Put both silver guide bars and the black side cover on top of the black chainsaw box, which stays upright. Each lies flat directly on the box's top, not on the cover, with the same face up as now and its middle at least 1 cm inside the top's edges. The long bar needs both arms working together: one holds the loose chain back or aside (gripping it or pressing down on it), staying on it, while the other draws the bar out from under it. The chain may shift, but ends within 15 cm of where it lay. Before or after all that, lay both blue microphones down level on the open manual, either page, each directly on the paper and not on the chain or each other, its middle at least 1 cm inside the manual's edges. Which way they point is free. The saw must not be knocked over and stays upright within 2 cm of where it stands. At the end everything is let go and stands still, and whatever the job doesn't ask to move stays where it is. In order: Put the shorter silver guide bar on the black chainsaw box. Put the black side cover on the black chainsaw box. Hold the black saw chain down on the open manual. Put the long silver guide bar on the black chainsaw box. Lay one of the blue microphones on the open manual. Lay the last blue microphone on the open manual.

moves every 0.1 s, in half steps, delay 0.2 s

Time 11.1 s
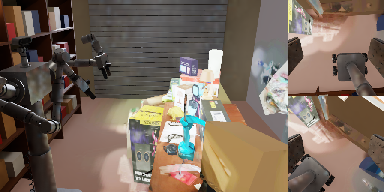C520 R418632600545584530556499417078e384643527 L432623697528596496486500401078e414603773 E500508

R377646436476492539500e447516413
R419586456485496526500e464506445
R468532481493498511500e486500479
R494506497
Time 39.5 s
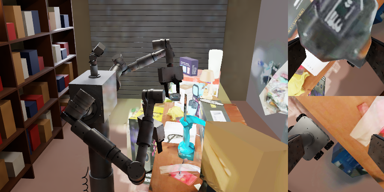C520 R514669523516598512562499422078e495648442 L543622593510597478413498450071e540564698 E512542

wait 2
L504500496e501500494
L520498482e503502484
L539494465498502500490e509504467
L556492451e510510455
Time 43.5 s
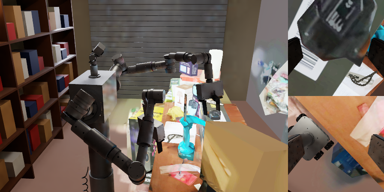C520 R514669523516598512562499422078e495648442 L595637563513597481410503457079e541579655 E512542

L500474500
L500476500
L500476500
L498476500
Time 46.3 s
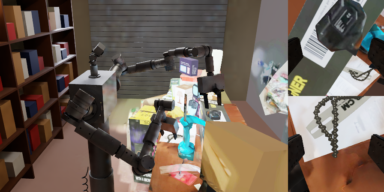C520 R539683580528586542585499447078e497660470 L596628563513597481410504456079e540574653 E512542

hold
L498500502e500500502
L494502505502494500500e501498506
L487506509502488500500e505498514
L481508512502484500500e508498525
L476508520502478498500e509498531
L472510524502474498500e509496537
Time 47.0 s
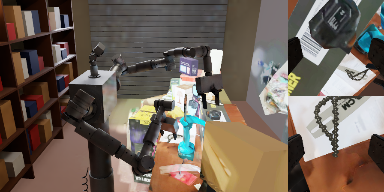C520 R539683579527586542585499447078e496660470 L593628563514597482413503451079e540574655 E512542

L470514528502474498500e509496539
L465516531502472496500e508496543
L461518535500472496500e508498545
L461518537500472496500e508498545
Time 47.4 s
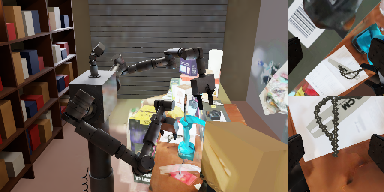C520 R539683579527586542585499447078e496660470 L586631568518597487424505435079e542573662 E512542

L463520537498474496500e507498541
L463520535498476496500e505498539
L467516533498478496500e503498532
L472514528498482498500e502498526
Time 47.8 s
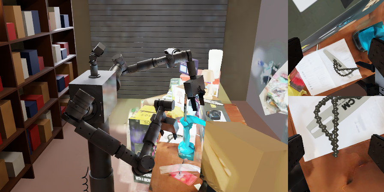C520 R539683579527586542585499447078e496660470 L578635575523597491440507420079e543573670 E512542

L478510522498488498500e500498520
L487506513500494498500e501498512
L496502506e500500504
hold
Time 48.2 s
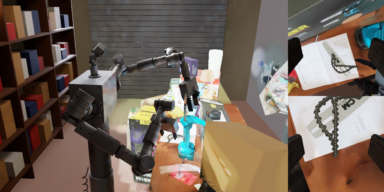C520 R539683579527586542585499447078e496660470 L573637580526596492449507414079e544573676 E512542

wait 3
L502510502500494502500e502504500
L503540508498484504500e504514502
L503576516496472504500e507528509
L502606524498460506500e509540509
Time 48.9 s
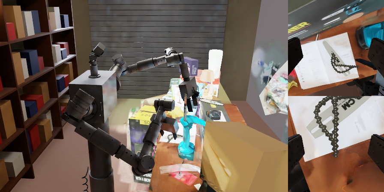C520 R539683579527586542585499447078e496660470 L573639581526596493453506412079e544574676 E512542

L497626532497454510500e509546509
L491634537495454510500e509550515
L485630541497454508500e507550515
L481616539497460508500e505546510
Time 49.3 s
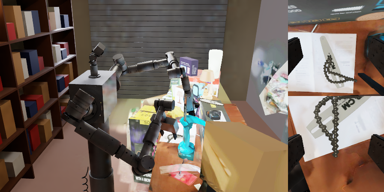C520 R539683579527586542585499447078e496660470 L574662587523597498483502401079e546581678 E512542

L479590530497470508500e503536510
L484556521500482504500e502522504
L493522507502492502500e500508500
hold
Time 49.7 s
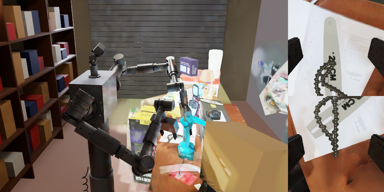C520 R539683579527586542585499447078e496660470 L570684594517598502510500400079e547590681 E512542

hold
hold
hold
R501510508500502500460 L502506502500500500467
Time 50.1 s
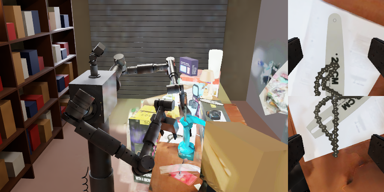C520 R539683579527586542585499447078e496660470 L569686595517599503512501401079e547591681 E512542

R501522516500504500460 L503516506500500500467
R499516512500504500467 L502512504500500500485
R499514506500502500484e481520516 L500512502
R502518502500500500493e477524516 L500516500
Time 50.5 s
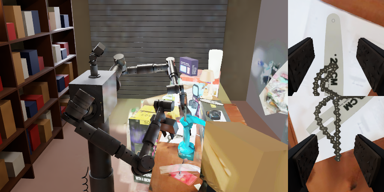C520 R539686581528586542584499445038e496661471 L570687595517599502512500401049e547591681 E512542

R498514502 L500512500
R500510502 L498510500
R502512502 L500510500
R502512500 L500510500
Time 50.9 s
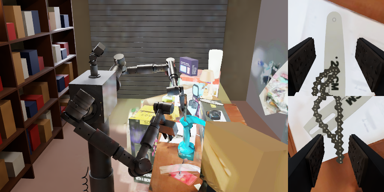C520 R538689582528586542583500445028e492664473 L570689595517598502511500401047e547592681 E512542

R500510502e485514511 L500508500
R500506502e485514513 L500506500
R500506502 L500506500
R502508500 L500508500
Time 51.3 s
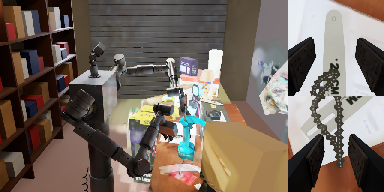C520 R539691583528586542584500445028e491666474 L570691595517598502511500401047e547593681 E512542

R500508500 L500508500
R500502500498500500473 L500504500500500500460
R500500500498500500473 L500500500500500500460
R500500500500500500488e494506503 L500500500500500500472
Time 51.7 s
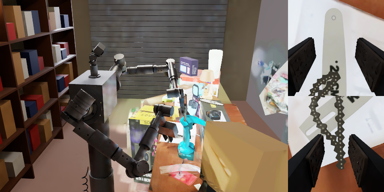C520 R539692583528586542583500445021e490667475 L570692595517598502511500401038e547594680 E512542

R500500500500500500491e492506503 L500500500500500500473
R500502500500500500491 L500500500500500500473
R500500500500500500492 L500500500500500500473
hold
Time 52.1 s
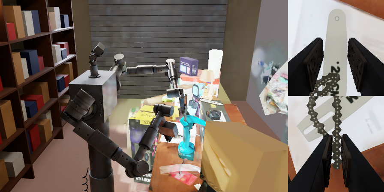C520 R539692583528586542583499445010e489667475 L570692595517598502511500401028e547594680 E512542

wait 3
R500486500506500495492 L500496500
R502474500513500491492 L500492500
R500484500510500495492 L500492504
L499492506
L497496514500508500490
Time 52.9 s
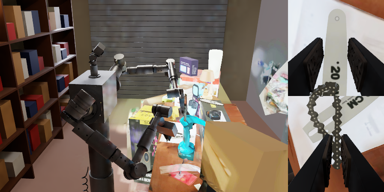C520 R539689583531583546583499445010e487668473 L570692595517598502511500401028e547594681 E512542

L498498522500516500490
L498500526500518500490
L498500526500518500490
L498498524500518500490
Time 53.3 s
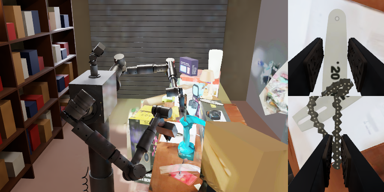C520 R539690583531583546583500445010e486669472 L569692598517598501504501400028e547593684 E512542

L498498524500518500490
L498500524500518500490
L498500524500518500490
L501498516498510500490
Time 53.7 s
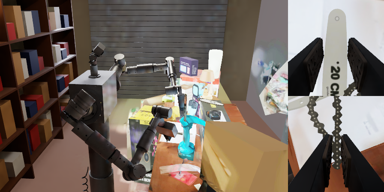C520 R539690583531583546583500445010e486669472 L568692603517599499490501401028e546592691 E512542

R500504500496500502492 L501492510
R500508500494500503492 L499488506
R500506502 L499486506
L500492504
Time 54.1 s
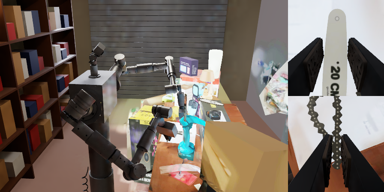C520 R539690582530584545583499445010e487668473 L568691606517598497483500401028e546592695 E512542

R500504500498500502492 L500494502
R500506500496500502492 L500492502
R500504500496500502492 L500490504
R500504500496500504492 L500490504
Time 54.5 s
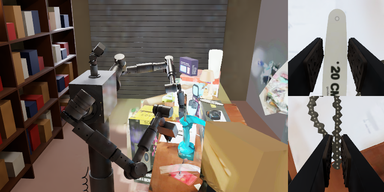C520 R539691582530585544583499445010e488668474 L568689607517598497484500401028e546591697 E512542

R500504500 L500490504
Re491506507 L500494502
Re492508505
hold
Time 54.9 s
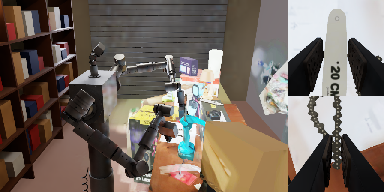C520 R539692583528586542583499445010e489667475 L568688608517598497484500401028e545590697 E512542

hold
hold
L520440480500502498490e501476486
L544302435497510494490e497426466
L530194406491520493490e490390453
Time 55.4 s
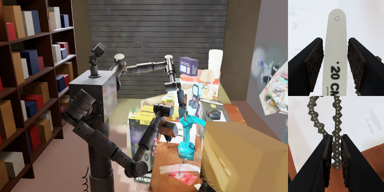C520 R539692583528586542583499445010e488668476 L568686608517599497483500401028e545588697 E512542

L505300438492514495490e490428471
L487380467494510497490e491456483
L489440487498506502490e495478492
L495472488
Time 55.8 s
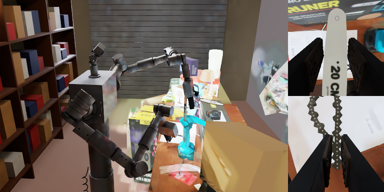C520 R539692583528586542583499445010e488668476 L573642595520598491473497404028e544574691 E512542

hold
hold
hold
hold
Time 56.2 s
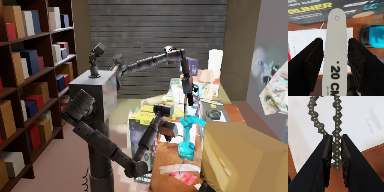C520 R539692583528586542583499445010e488668476 L572637593520598490471496404028e543572689 E512542

L506498497e500500496
L521492488500504498490e501502484
L538484473500510496490e504504472
L553478462500514496490e504508458
L566476459500516498490e504510448
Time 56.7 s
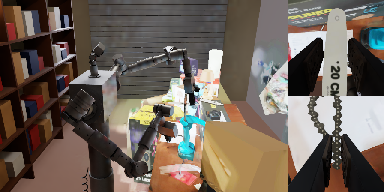C520 R539692583528586542583499445010e488668476 L575636592520598490469496405028e544572688 E512542

L572476458500518498490e503512440
L576480458502518496490e500514432
L573486462504518498490e496514425
L569494470504520500490e494516425
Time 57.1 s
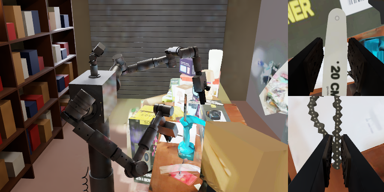C520 R539692583528586542583499445010e488668476 L590631584520597488457498410028e544575677 E512542

L560500477506520501490e492516429
L552508484506518501490e488516431
L541512489506516502490e487516439
L532516497506514502490e487514445
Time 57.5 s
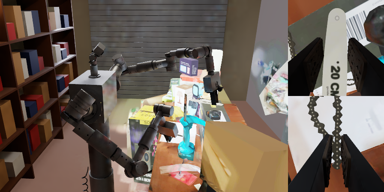C520 R539692583528586542583499445010e488668476 L604630578519598488444501417028e543578662 E512542

L522518500506512502490e488512455
L514516501504510504490e489510465
L508510501502506502490e492504479
Le497500492
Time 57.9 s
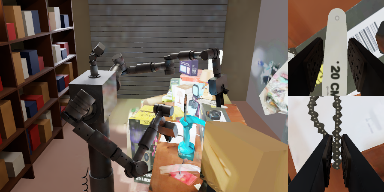C520 R539692583528586542583499445010e488668476 L611633578516598490436503424028e541581652 E512542

hold
hold
hold
hold
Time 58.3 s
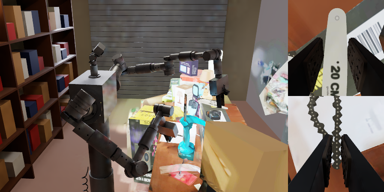C520 R539692583528586542583499445010e488668476 L611634578515598491434503425028e540581650 E512542

R500500500500500500516 L500504500
R500500500500500500516 L500512500
R500500500500500500506 L498514500
L500516502
R500492500 L500514500
R500484500 L500512500
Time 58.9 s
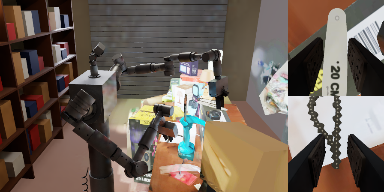C520 R539692583528586542583499445026e488668476 L611636577515598490433503425028e540582650 E512542

R498476498500500500535 L500506500500500500514
R496472496500500500535 L500502500500500500514
R497472494500500500517e499502510 L496488506500500500509
R497472494e497502512 L489476511
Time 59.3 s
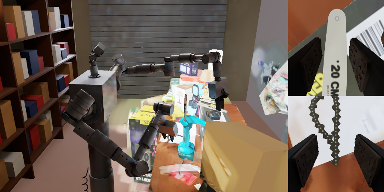C520 R539689582528587541583499445052e489667477 L611638577515598490433503425037e541583651 E512542

R494472496 L487472515
R497472494 L487472513
R496472496 L489472513500498500514
R497472494 L487472513500498500514
